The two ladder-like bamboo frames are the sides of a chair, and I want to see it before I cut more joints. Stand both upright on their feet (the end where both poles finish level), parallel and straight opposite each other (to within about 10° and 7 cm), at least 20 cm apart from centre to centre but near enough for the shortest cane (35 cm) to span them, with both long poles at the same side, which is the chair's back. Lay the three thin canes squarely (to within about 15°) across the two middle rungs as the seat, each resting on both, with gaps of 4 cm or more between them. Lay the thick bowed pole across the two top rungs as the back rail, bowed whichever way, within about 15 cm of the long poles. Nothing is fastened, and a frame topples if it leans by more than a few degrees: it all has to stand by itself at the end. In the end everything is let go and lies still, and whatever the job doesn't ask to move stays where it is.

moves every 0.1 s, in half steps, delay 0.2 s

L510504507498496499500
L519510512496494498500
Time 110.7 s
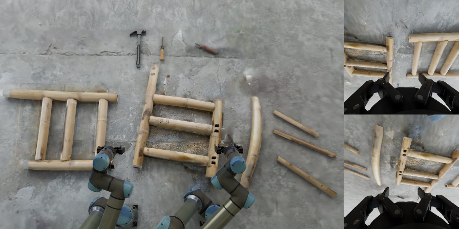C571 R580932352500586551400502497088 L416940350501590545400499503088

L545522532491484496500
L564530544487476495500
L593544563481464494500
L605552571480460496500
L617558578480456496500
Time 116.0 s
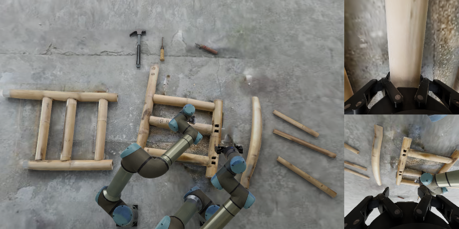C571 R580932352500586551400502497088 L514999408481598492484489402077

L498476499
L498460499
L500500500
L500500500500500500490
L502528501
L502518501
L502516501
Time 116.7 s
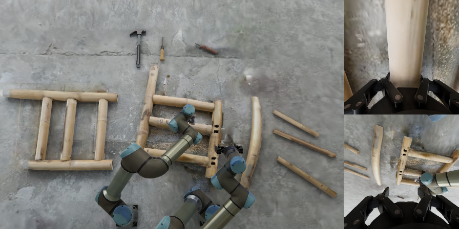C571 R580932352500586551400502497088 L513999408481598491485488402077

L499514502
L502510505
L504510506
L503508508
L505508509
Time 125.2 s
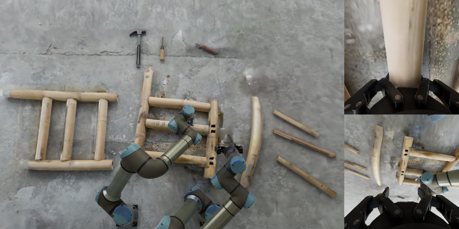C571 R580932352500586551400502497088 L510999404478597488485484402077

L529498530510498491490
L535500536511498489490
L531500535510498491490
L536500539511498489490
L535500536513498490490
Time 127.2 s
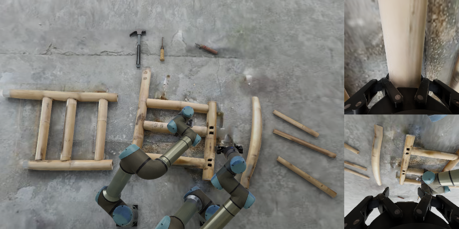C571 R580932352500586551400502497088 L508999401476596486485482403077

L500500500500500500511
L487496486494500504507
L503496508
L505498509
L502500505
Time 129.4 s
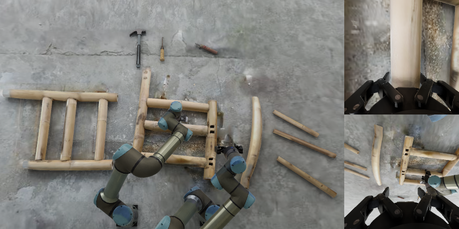C571 R580932352500586551400502497088 L506999403498598479490478403088

L500498500500500500460
L501500503502500501460
L501500503502500501460
L501500503502500501460
L501498503
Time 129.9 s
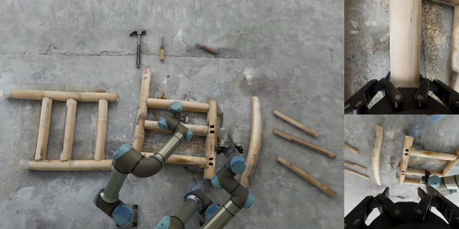C571 R580932352500586551400502497088 L506999402498598479490479403077

L501496503
L501490503
L499482502
L500466500
L504452502
L505446504
L505450504
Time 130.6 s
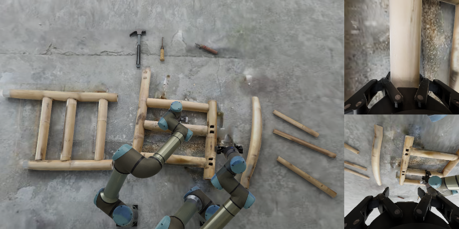C571 R580932352500586551400502497088 L506999402497598479491478403077

L503460503
L503470503
L504482502
L504486502
L503490503
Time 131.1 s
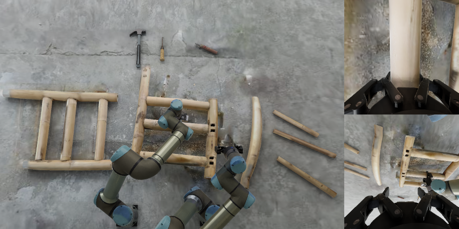C571 R580932352500586551400502497088 L506999402497598479491479403077

L503490503
L503490503
L502492501
L502492501
L502492501
L500484504503502497490
L495478507508504497490
L486458512515508495490
L479444515521510496490
L469416522531516494490
L462402523538520492490
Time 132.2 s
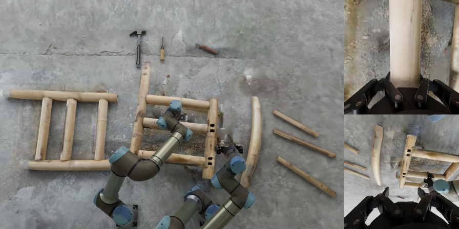C571 R580932352500586551400502497088 L504999403498599484487484402077

L456384521544524488490
L455378518545524486490
L453374513544526484490
L456374507543528481490
L455376498540530478490
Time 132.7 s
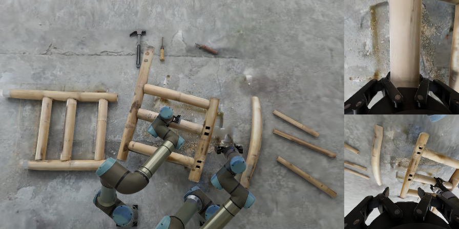C571 R580932352500586551400502497088 L495999407505599515471516406077

L457376493539532475490
L461382485537532474490
L465386481537532474490
L471396472535532474490
L474402469536532472490
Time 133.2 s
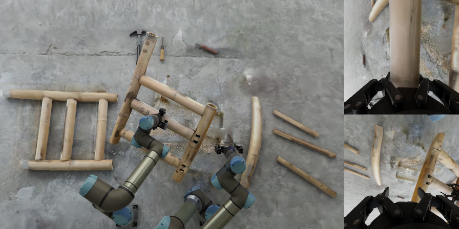C571 R580932352500586551400502497088 L485974406529587539456548425077

L481414462536532472490
L488422458536530472490
L495436450534532471490
L497444446533532468490
L501458442531534468490
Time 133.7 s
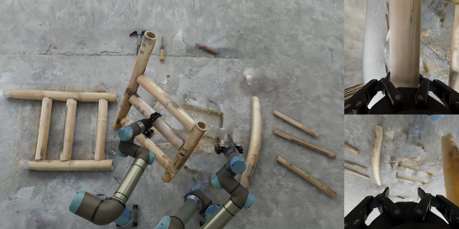C571 R580932352500586551400502497088 L480956397557566550453575453077

L502464438529532467490
L507480438525532467490
L507486438522530468490
L506494446518526473490
L504494454515522476490
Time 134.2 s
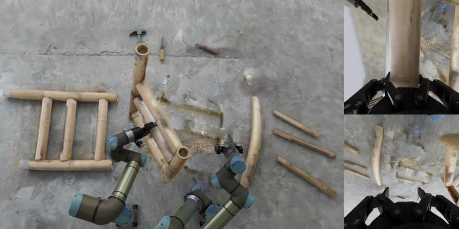C571 R580932352500586551400502497088 L480950384582537543467593482077

L502498470509516484490
L502496479507510490490
L501496492503504497490
L502494496
L501496498
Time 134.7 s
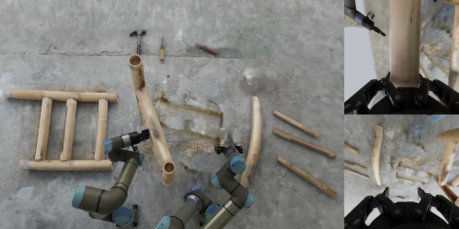C571 R580932352500586551400502497088 L481950376591522534479598494077

L501494498
L501492498
L501492498
L501492498
L501494498
R490496502498498504500 L501496498
R480492507495496507500 L499500497
R452482516490490518500 L499508497503500499490
R432476523485484524500 L498514495
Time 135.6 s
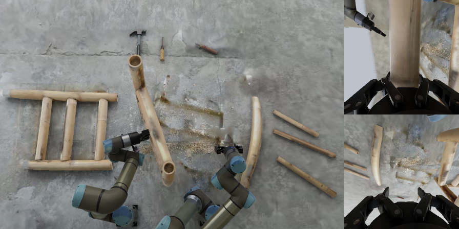C571 R579932352499586551400501497088 L481950376591522534479598494077

R402466530479478534500 L499516497503498497490
R387460535475474537500 L499516497
R377456539471474542500 L501512498
R376454541471474542500 L501510498
R374454540471474542500 L501504498
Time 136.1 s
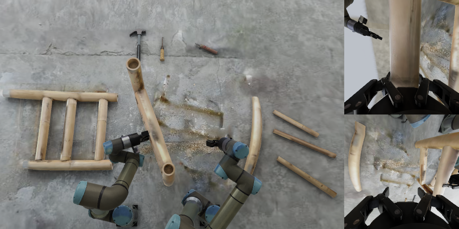C571 R559925358471589535404476483088 L480954375591521535480598494077

R375454538472474540500 L500504500
R375454538470474539500
R375454538470476539500
R374456540471476538500
R375456538473478538500
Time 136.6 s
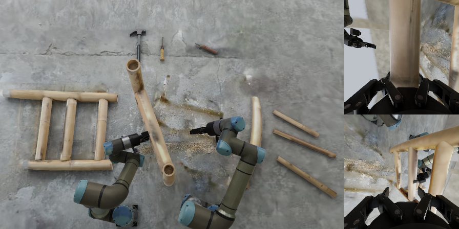C571 R530914367439579505423442475088 L480955375591520535480598495077

R377456539474478537500
R378456537474480537500
R393464533476484531500
R408470528480488526500
R439480520487492516500
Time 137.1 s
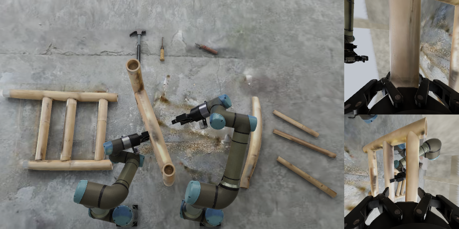C571 R502904375420556478448417480088 L480955375591520535480598495077

R459486515491494511500
R482496506496498505500
R492500503
hold
hold
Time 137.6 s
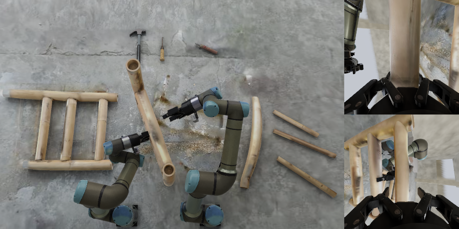C571 R491900379416544469459410485088 L480955375591520535480598495077

hold
R493502497
R484506496
R464518487
R449526483
R431534473501498498500
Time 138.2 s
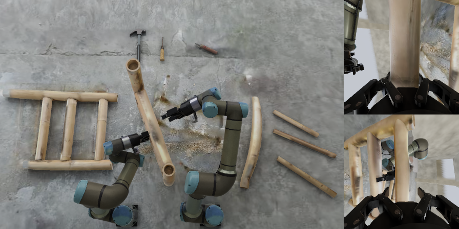C571 R489901378416544469459410485088 L480955375591520535480598495077

R425538472
R427536471
R437532475
R453524482
R465518485
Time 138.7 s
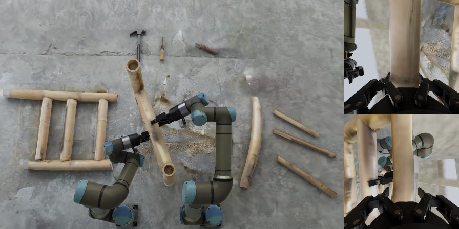C571 R474909373416545469458411484088 L480955375591520535480598495077

R480510491
R487506495
R494502498
hold
hold
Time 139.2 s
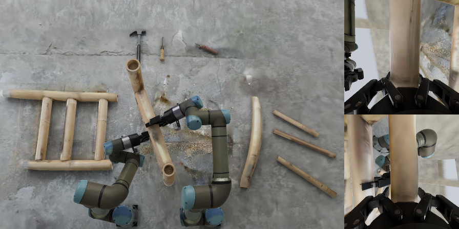C571 R467912371416545469458411484088 L480955375591520535480598495077

hold
hold
R500500500500500500460 L500502500500500500514
R502498501500500500460 L499502502500500500512
R504498502500500500460 L499502502500500500512
R502498501500500500460 L499502502500500500507
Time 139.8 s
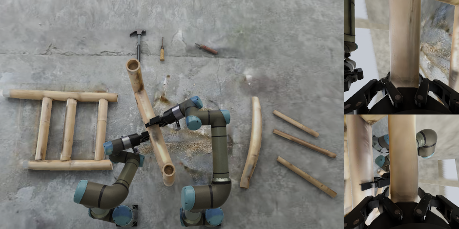C571 R467912370416545469458411484081 L480955375591520535481598495079

R501498503500502500460
R499498502502502501460
L493496497
L485496494
L462490486
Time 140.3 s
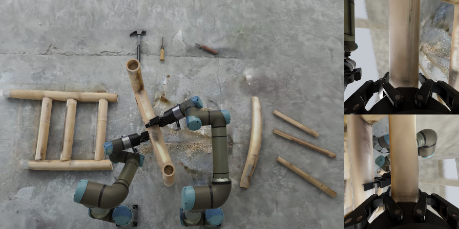C571 R467912370416545469458411485074 L480955375591520535481598495088

L446488479
L458490482
L482496490
hold
hold
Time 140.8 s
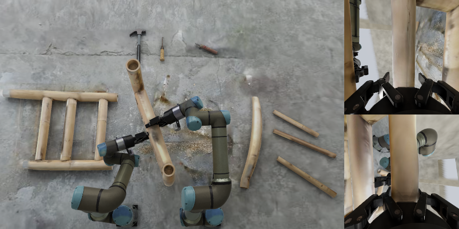C571 R467912371416545469458411484074 L472953372591520535481598496088

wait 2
L493498497498496499500
L484498496496492498500
L463494491493480497500
L446492488490472498500
R501496498 L418498498487456505500
R501496498 L400506510486448513500
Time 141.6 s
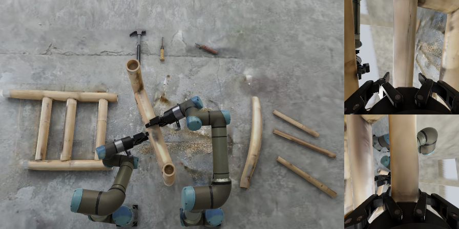C571 R467912371416545470458411484074 L468953371589520542482598491088

R501488498 L378520531485446526500
R500480500 L368530544485450535500
R506468511500504500490 L360540553484462543500
R511466524498508499490 L358542553483472545500
R525460548499520497490 L354542551481488544500
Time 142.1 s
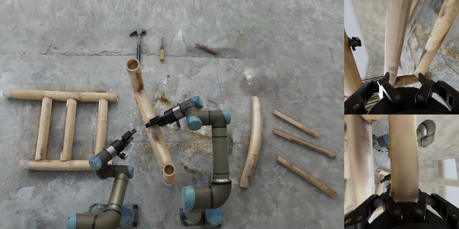C571 R468910371416545470458411484074 L443957376561540568472592471088

R534460564499526497490 L355542549480498542500
R550466591500538496490 L354542547479510539500
R558468603499544497490 L355544545478516536500
R570480617499550497490 L354544542478522532500
R569482618499548497490 L355544540477524529500
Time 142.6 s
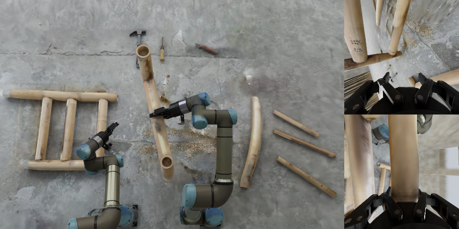C571 R475902385413547487454412493074 L409966387539567563446572457088

R572488622497548497490 L354542536478526526500
R575492621496550498490 L351542534478528526500
R577502622496550500490 L351542532478530521500
R577502622497550501490 L351542532479532519500
R577502622498550499490 L352544531480534517500
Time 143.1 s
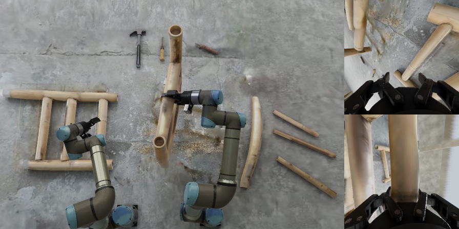C571 R492898413415548521453412513074 L375976396533585542423550460088

R579504621498552499490 L350544530480536516500
R578502618501554498490 L350544530480536516500
R578500618501554498490 L350544530482536516500
R577498615503554499490 L356548528482536516500
R575502615503554499490 L359550525483536514500
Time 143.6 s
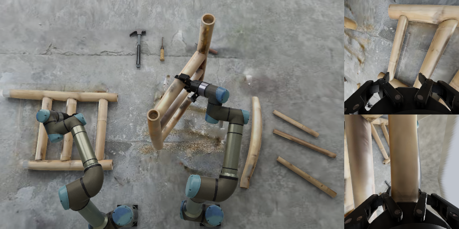C571 R510899441431549553463413532074 L341985403529594518408533477088

R575504610503554499490 L387566520486530512500
R574504607503554497490 L414578513490524509500
R575510606504554500490 L457586508494514504500
R572512602507554499490 L481584505497508503500
R570514595506552501490 L502564501
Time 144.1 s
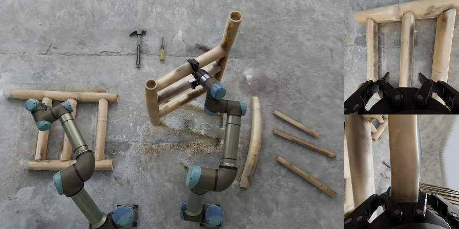C571 R527901466460549577478413544074 L315999408522598502402522497088

R568514590506550501490 L506548501
R557512574506542501490 L504522500
R548510562506536501490 L502510501
R529502539504524500490
R520498526504516500490
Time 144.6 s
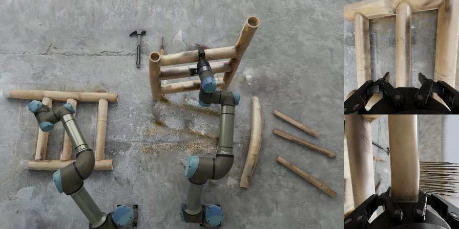C571 R542906486492546588496411546074 L314999408521598501402521500088

R509494510503506499490
R505494504
R502490501
R504492500
R504492500
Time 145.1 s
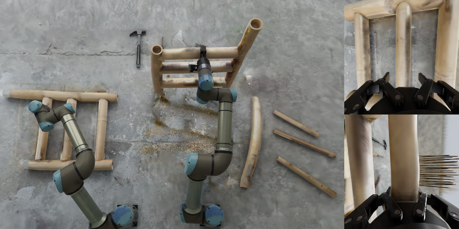C571 R545907491499545589499411545074 L314999408521598500402521499088

R504492500
R503492499
R503492499
R503496499 L503512499
R501500498 L504522500
R501506498503504499490 L512554498
R500508496503506499490 L518576499
R500508496503506497490 L522598499
R500508496 L522598499
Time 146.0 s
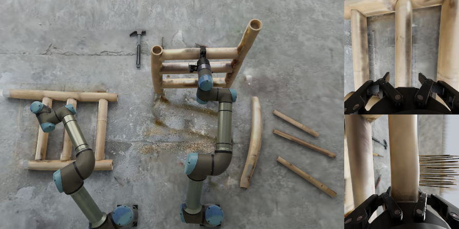C571 R545910491500545589500411545074 L315999408521598501402521499088

R502502496 L518584499
R503504497 L515566500
R507504499 L509540499
R507504499 L507524499
R509504499 L503510499
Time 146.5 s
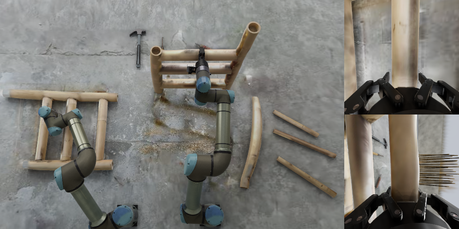C571 R544912490501544590500410544074 L320999408521598501402521499088

R509504499 L502506501
R508504501
R508504501
R508504501
R508504501
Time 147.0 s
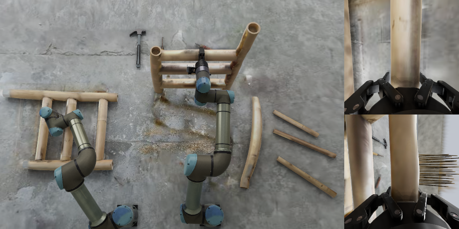C571 R544912490501544590499410544074 L320999408521598500402521499088

R508504501
R508504501
R504502500500502500515 L500498500500502500460
R500500500500500500515 L500498500500502500460
R500500500500500500515 L500498500500500500460
R500500500500500500511 L503500499501500498460
R504506500 L503500499501500498460
R504506500 L503500499501500498460
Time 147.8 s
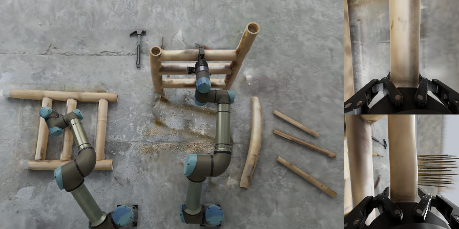C571 R544911490500543590499410543088 L320999408520598500402520500073

R503504493
R502498486 L503498499
R502486464 L503488499
R501476446 L503478499
R502464418 L507458499
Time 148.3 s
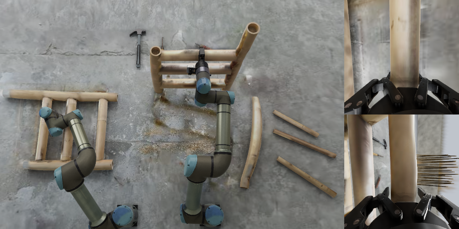C571 R544910488500543590499410543088 L320999408521598501402521500073

R502456403 L505440504501502503490
R508460388493494491500 L519420506507504505490
R514470384487488484500 L533412505508508506490
R527494381477474468500 L562406502512512507490
R534510380470466459500 L575406503513514510490
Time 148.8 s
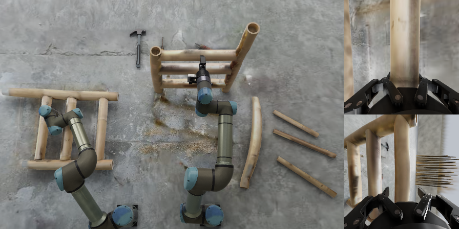C571 R544901468500545589496411545088 L323999408520598500402520501073

R545528380464454446500 L597408502516518513490
R549538380461448442500 L603408503519520517490
R553544379460442442500 L614410503519520517490
R554544377460442442500 L612408502520520515490
R558544375461440444500 L612408502520520515490
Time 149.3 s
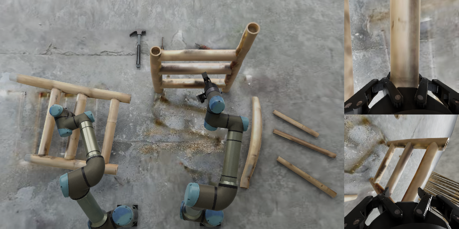C571 R553905440494568573449435556088 L343999408512599508402511516073

R560546373460438446500 L613410500522520516490
R561546372458436450500 L613410500523520518490
R561544372458436450500 L613410500523520516490
R563540372458434452500 L613410500523520516490
R563540372457434453500 L614412498523520516490
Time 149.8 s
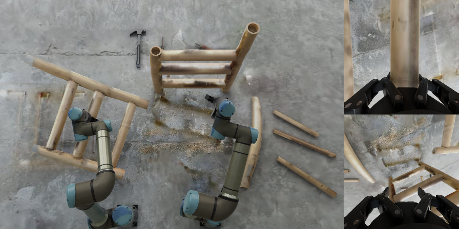C571 R565914410498589545407482531088 L369991407503598522405495532073

R562538374453432456500 L616412499523520516490
R562536374453432458500 L614412498525520517490
R564534375451432462500 L616414499525520517490
R564532375450432464500 L616416497525522517490
R564530375448434465500 L618418498525522517490
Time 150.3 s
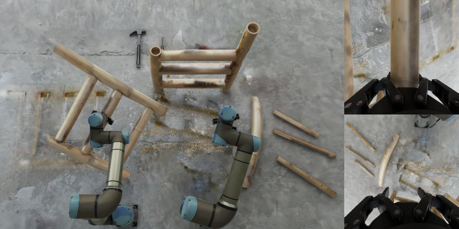C571 R579922381516598515405519476088 L396973407495592538414477545073

R563528377445434466500 L620418499526522515490
R562526381443434469500 L621422501527522518490
R563524383443434471500 L622424504527522518490
R555520397447442475500 L625430507527522518490
R548516412455452479500 L626432510525520517490
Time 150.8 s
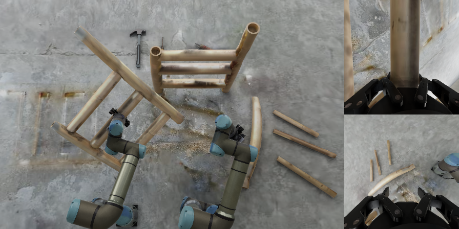C571 R594928353541591490438519423088 L424957406491583556427456553073

R531510443469468485500 L627440513524520519490
R521508461478480491500 L628444515526520522490
R511504485491492496500 L631450523526520522490
R505504493494496498500 L632458526523520523490
L632466532523518523490
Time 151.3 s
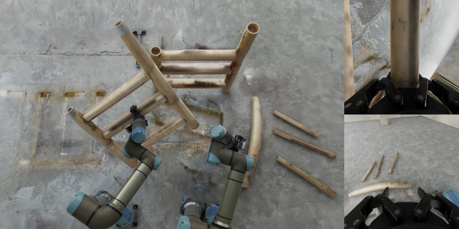C571 R602931337556580480466501406088 L454945409490569572445436554073

L632470532523518523490
L632482537524516521490
L632486537522516520490
L631494538522514520490
L632498537522514520490
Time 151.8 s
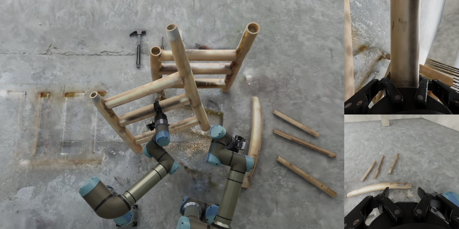C571 R602931337557580480467500406088 L485941416490554583467419549073

L631506538523512518490
L630510538522512516490
L628514537522512514490
L629518535521512511490
L623520533521512511490
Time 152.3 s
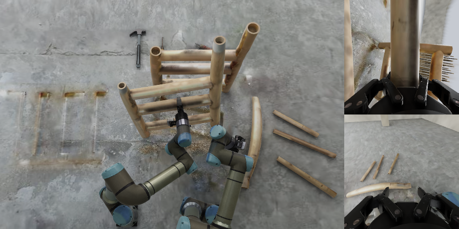C571 R602931337557580480467500406088 L516945425492539592485408537073

L617520530520510509490
L596516525518508508490
L580512521516506504490
L548504514511504505490
L534498508508502501490
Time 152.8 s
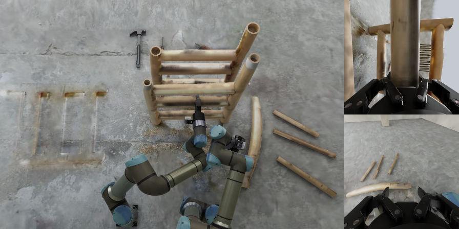C571 R602931337557580480467500406088 L543951432498524597496403524073

L512492503
L504490502
L496488500
L496488500
L496488500
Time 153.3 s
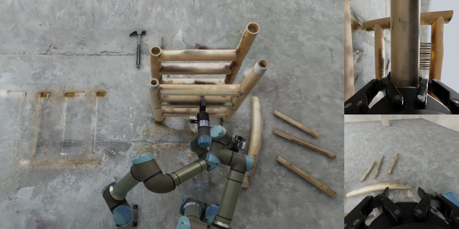C571 R602931337557580480467500406088 L549953433499521598499402521073

L496488500
L496488500
L497490501
L498494499
hold
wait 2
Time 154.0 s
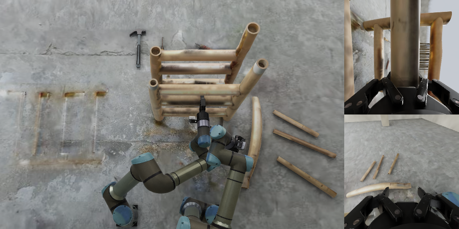C571 R602931337557580480467500406088 L548952433499520598498402520073

hold
L500504500
L500506500
L499514502500498500490
L499522502
L499526502
L500524500498498499490
L502524501
L502520501
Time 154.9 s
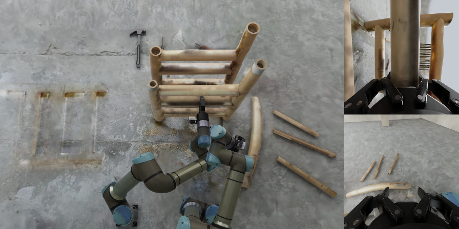C571 R602931337557580480467500406088 L548954433498520598497402520073

L502516501
L499512502
L499510502
L501512503
L499510502
